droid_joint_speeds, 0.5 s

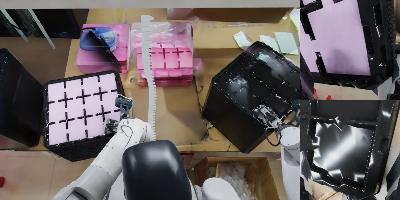R joints 140 -50 -121 -117 61 37 48, 313 -508 332, 67 -13 -73, -58 -70 -41, 111. L joints 79 93 -125 -125 -91 33 -51, 296 153 288, 37 38 -85, -1 -91 -41, 109. Camera -5 -4 1216, 42 1 -91, 0 -100 -1

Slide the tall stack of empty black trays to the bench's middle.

[-0.04, -0.05, 0.03, -0.05, 0.11, 0.02, -0.09, 0.15, -0.04, -0.05, 0.04, -0.06, 0.03, -0.04, 0.02, 0.15]
